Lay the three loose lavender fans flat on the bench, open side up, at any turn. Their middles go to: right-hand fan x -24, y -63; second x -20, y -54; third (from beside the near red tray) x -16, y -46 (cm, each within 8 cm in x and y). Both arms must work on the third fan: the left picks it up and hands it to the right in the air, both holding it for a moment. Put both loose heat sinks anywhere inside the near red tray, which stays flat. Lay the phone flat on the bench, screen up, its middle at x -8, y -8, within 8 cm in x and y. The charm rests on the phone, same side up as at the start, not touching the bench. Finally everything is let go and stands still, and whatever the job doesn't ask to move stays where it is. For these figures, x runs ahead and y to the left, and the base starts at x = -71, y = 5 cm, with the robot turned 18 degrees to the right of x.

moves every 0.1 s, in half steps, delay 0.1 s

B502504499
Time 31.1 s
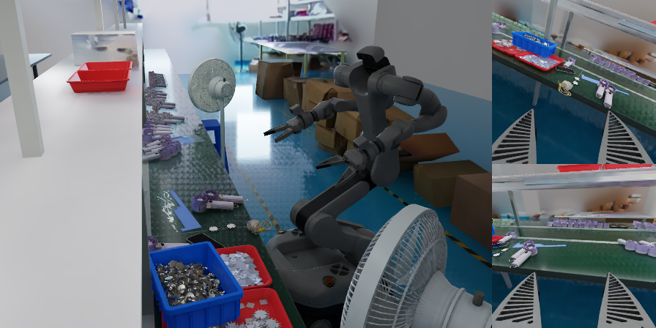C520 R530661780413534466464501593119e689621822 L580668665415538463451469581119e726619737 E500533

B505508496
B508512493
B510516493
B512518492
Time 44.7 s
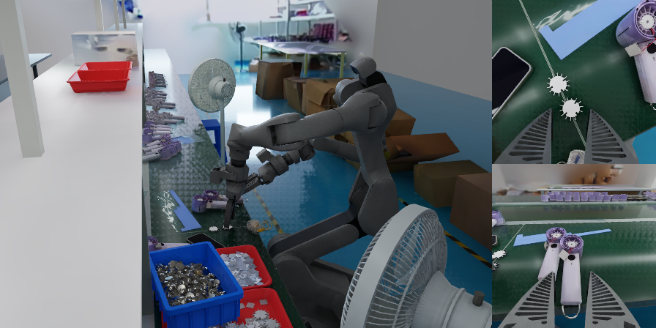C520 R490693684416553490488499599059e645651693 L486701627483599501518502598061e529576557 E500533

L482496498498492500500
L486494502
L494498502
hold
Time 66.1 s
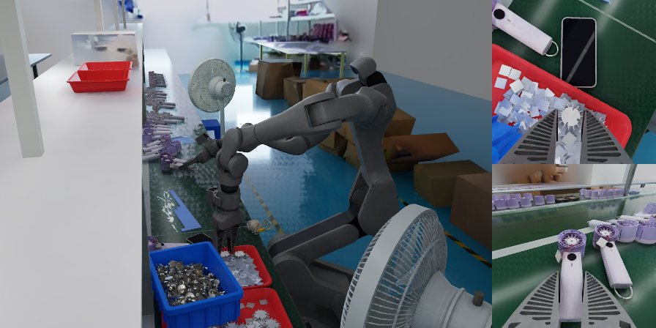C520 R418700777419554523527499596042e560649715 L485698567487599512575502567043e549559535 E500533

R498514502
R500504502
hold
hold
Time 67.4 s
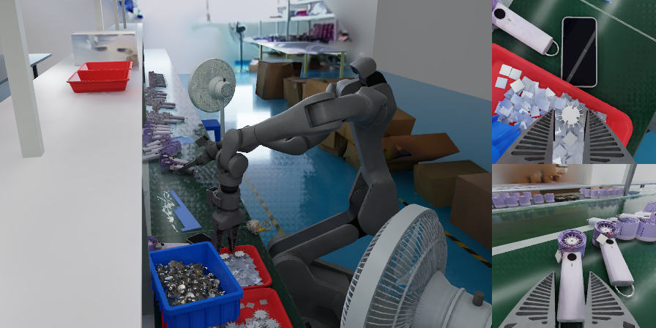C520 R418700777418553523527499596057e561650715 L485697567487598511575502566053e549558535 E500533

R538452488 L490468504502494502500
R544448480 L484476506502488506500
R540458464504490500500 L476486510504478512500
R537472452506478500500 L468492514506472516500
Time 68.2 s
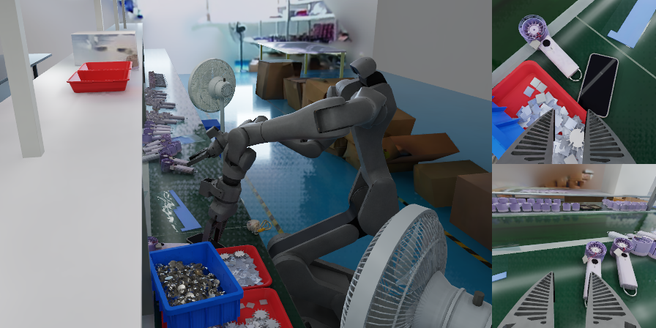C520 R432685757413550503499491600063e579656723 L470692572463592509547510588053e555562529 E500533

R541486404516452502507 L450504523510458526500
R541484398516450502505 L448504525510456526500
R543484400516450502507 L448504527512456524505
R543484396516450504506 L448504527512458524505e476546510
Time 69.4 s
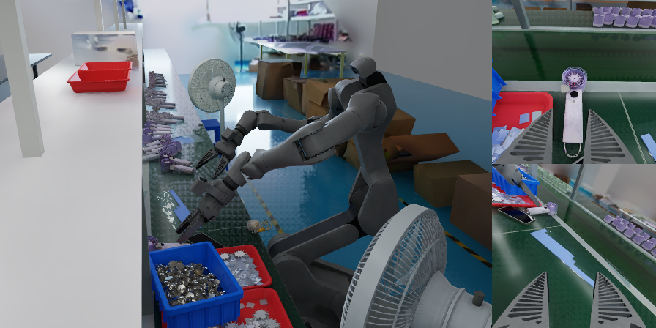C520 R458676692447556436415464539086e586645746 L443691583430569482476501597057e543579536 E500533

R527466410516452508507 Le488482514
R523466412516454508505e432456517 L488488504
R519470426512460506506e438454519 L492492504
R509466450512468508500
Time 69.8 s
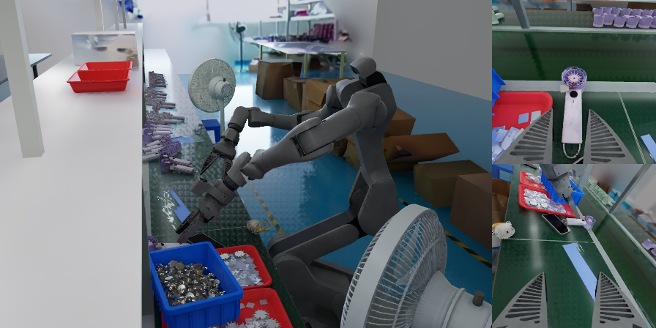C520 R465673672468561427409459505093e575640747 L442691583429568483477501597057e542577538 E500533

R504472462508478506500 L502504500e490484514
R502478468506484504500 Le488480516
R500488482504490502500e480476510 L488486504
R496490494e492478516
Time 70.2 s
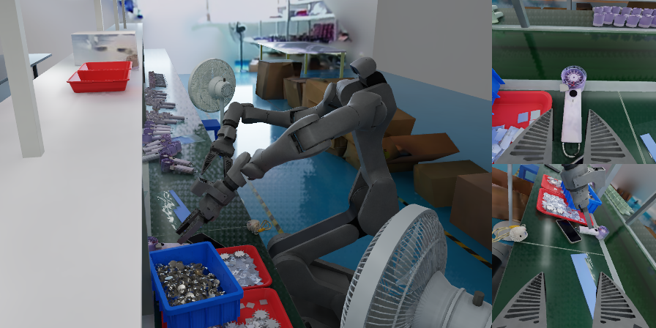C520 R468671664477564426410458492094e568636747 L443691583429569483477501597057e541576539 E500533

R490490510 L502504498
R494494504
R496496502
R498496502
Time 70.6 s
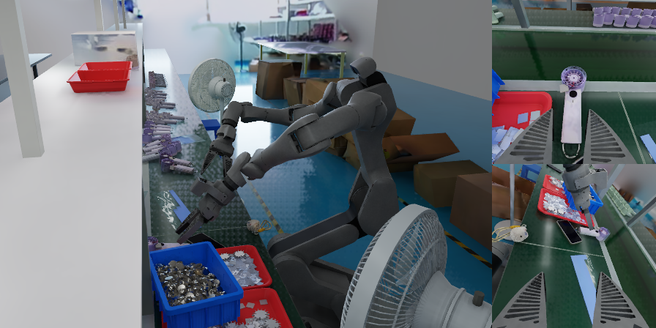C520 R467670666476564427410457492094e567634749 L443692583430569483477501597057e540575539 E500533

hold
hold
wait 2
L486518500
L472534502500502500500
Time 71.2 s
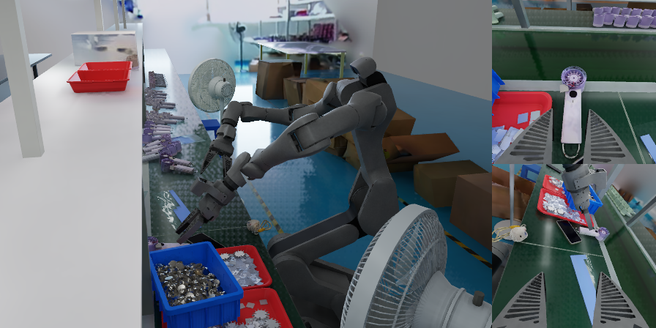C520 R467669666476564427410457492094e567634749 L441692583429569483477501597057e539576541 E500533

L472546502
L476550500
L486544500
L494534500
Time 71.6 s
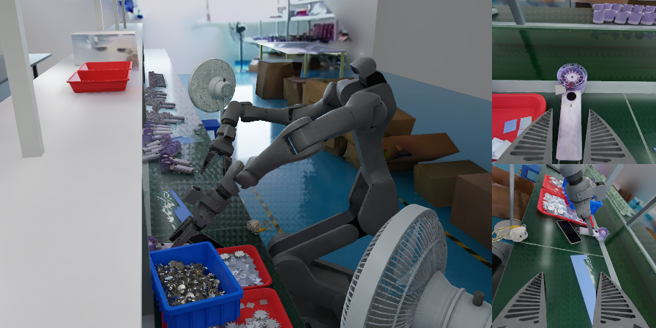C520 R467669666476564427410457492094e567634749 L436701583429569483477501597057e536580544 E500533

L500518502500502500493e490502514
L500506502500502500493e494496510
L496494504500500502486
L496496504500500500486
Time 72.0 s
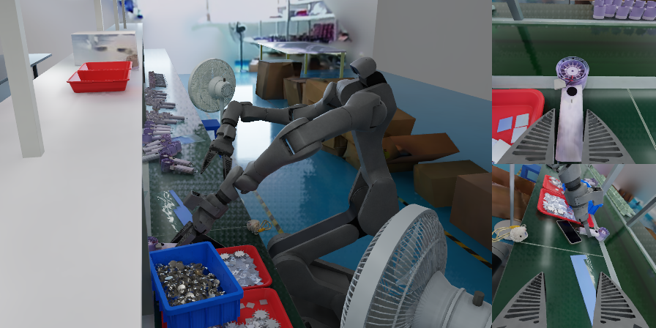C520 R467669666476564427410457491094e567634749 L436703583429569483478501598044e535581546 E500533

L500500502500500500486
L502500500500500500486
L502500500500500500493
L500500500500500500493
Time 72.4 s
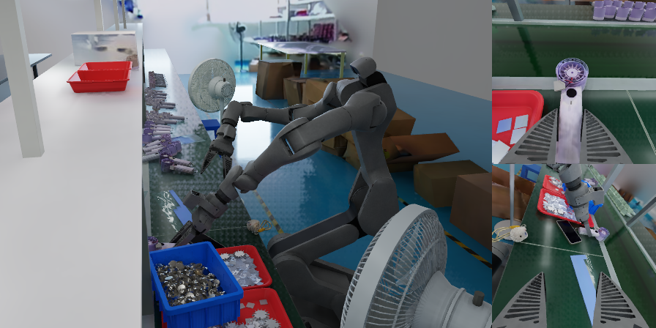C520 R467669666476564427410457491094e567634749 L436703583429569483478501597041e535580546 E500533

L500500500500500500493
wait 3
L500478500
L500454500
L500440506
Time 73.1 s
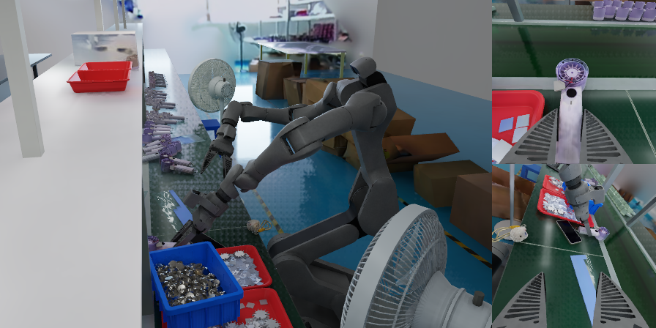C520 R467669666476564427410457491094e567634749 L437699583429569483478501598041e536578545 E500533

L502440512
L506458520496512502490
L508472522494524504490
L518482536492538506490
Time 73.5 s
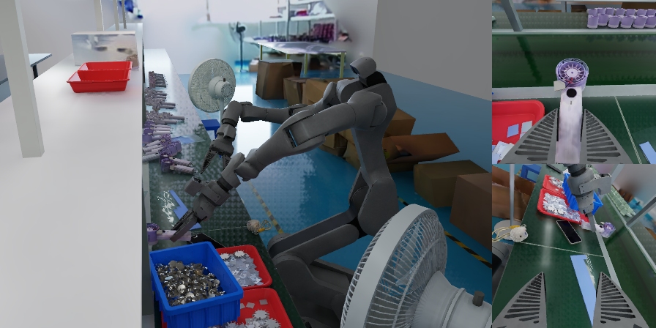C520 R467669666476564427410457491094e567634749 L438691586427568488486503599041e539573542 E500533

L523482550490548510490
L529486560488552510490
L529486562488552510490e522482480
L529484562488554510490
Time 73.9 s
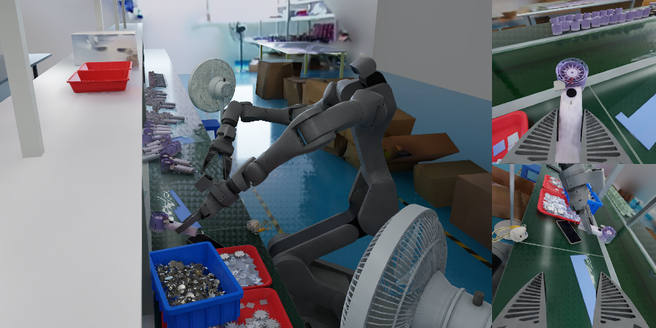C520 R467669666476564427410457491094e567634749 L444689598422562510522512597041e543570537 E500533

L529484562488554510490
L529482562488552510490
L531484562488552510490
L529486562488554510490
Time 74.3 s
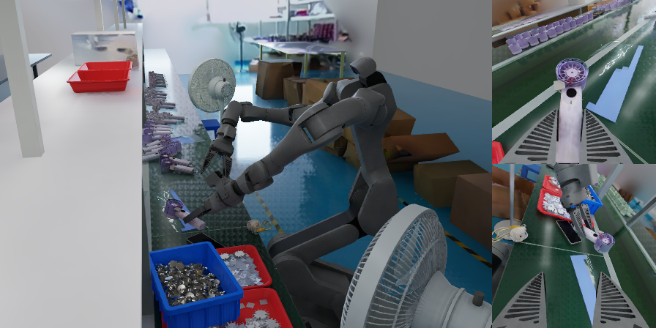C520 R467669666476564427410457491094e567634749 L452687611427559535556523579041e546568535 E500533

L527486558486552510490e508494494
L527486558486552510490e504496498
L531494556488552508490
L529494554488550508490
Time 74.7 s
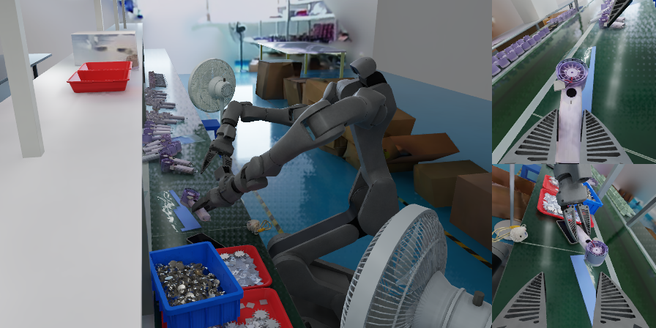C520 R467669666476564427410457491094e567634749 L459686624441559555580533550041e546566536 E500533

L525488558488550510490
L521490550490542510490
L520490544492536508490
L514492532494528504490
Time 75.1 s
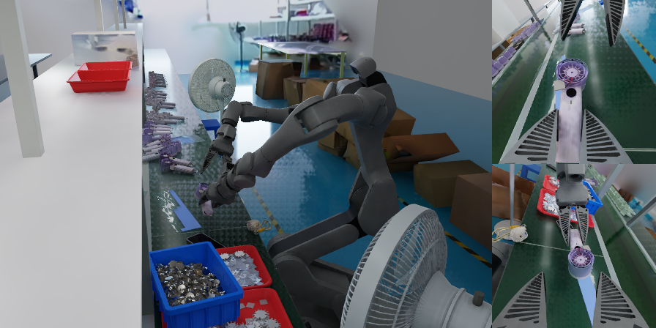C520 R467669666476564427410457491094e567634749 L464684634457560567589541520041e543564539 E500533

L510494524496520504490e492502508
L504498512498510502490e498506500
L504502502
L500502496
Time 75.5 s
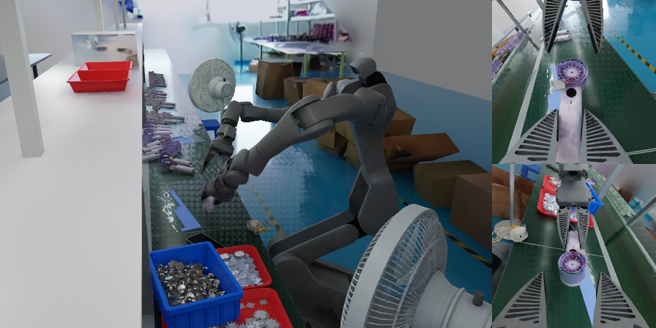C520 R467669666476564427410457491094e567634749 L465683637462561570590543512041e541564541 E500533

hold
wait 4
R496512488
R490522474
R488534464498502500496
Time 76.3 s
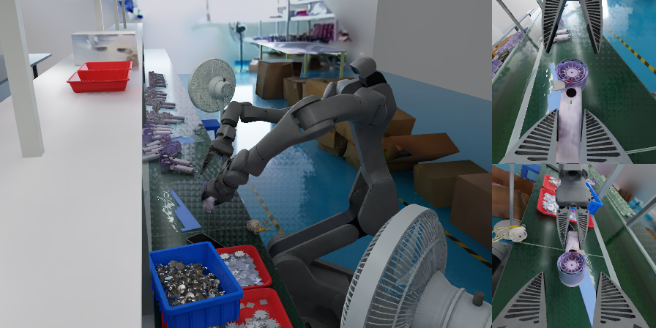C520 R466671664476564427410457491094e566634748 L466683636462561569590543512041e542564541 E500533

R484534460e490500494
R488538460e486496496
R480526472
R486522474
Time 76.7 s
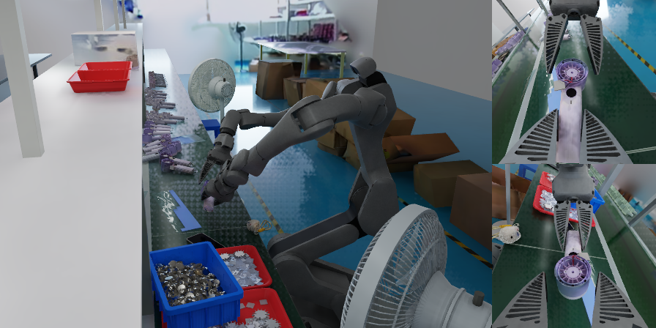C520 R464678656476563426410457493090e564635746 L465683636462561569590543512041e542564541 E500533

R492520476
R494512486500500500493
R496506496500500500493e494494502
R498504500502500500486e498492506
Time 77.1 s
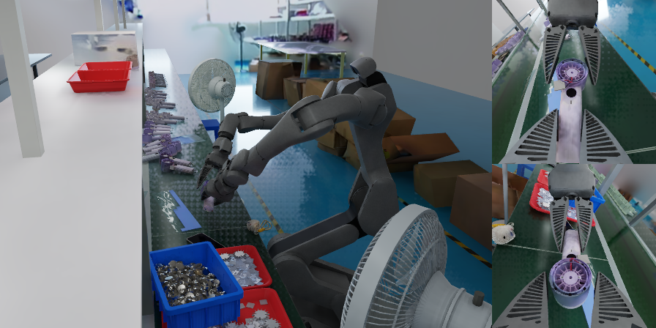C520 R463680653476563426410457493083e563636744 L465683636462561569590543512041e542564541 E500533

R498500502502500500486
R500502500500500500486
R500502500500500500486
R500502500500500500493
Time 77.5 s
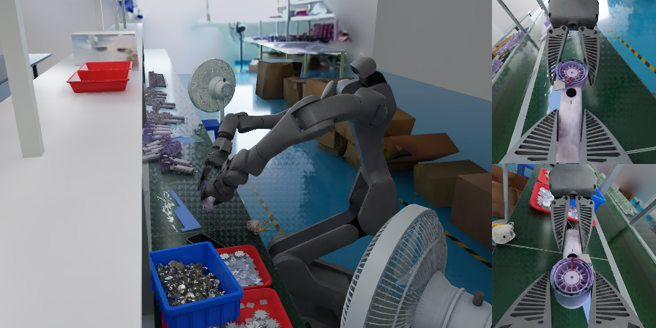C520 R463680653476563427410457492074e562636744 L465683636462561569590543512041e542564541 E500533

R500502500500500500493
R500502500500500500493
hold
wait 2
L500502500500500500522
